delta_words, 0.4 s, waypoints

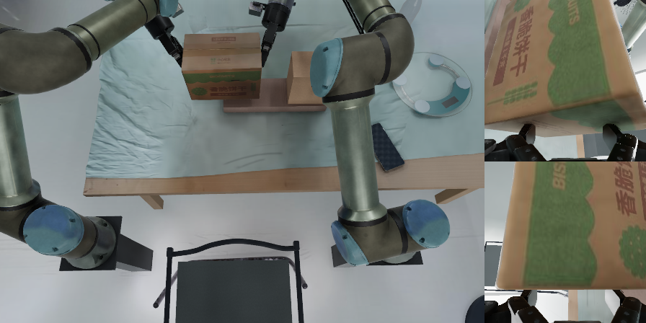R 51 808 670, -31 40 -86, -3 90 43, 78. L -184 815 664, 54 50 -68, -2 -80 -60, 78. Camera 993, -1 92 39, 100 1 0

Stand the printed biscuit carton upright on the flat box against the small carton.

R right 14 down 16 tipnear 3 cw 1 close 1 L right 20 down 16 away 2 tipnear 3 tipright 1 open 1
